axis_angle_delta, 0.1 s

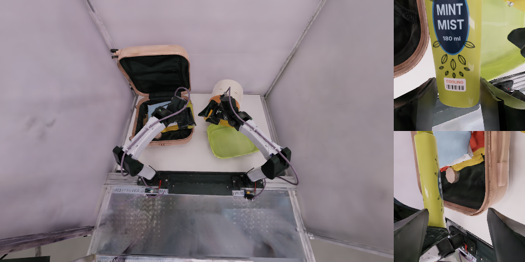R 324 -14 271, 54 65 -53, 0 -64 -77, 67. L 281 65 257, 48 -40 -78, 6 -87 48, 44. Camera -165 19 969, 49 1 -87, 2 -100 0

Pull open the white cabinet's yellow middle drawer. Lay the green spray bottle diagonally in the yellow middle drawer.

right position: 0.3 1.6 1.8; rotation: 0.93 0.17 0.33 6.0; gripper: 6.7
left position: 0.2 -1.1 0.8; rotation: -0.89 -0.28 -0.36 3.9; gripper: 0.0
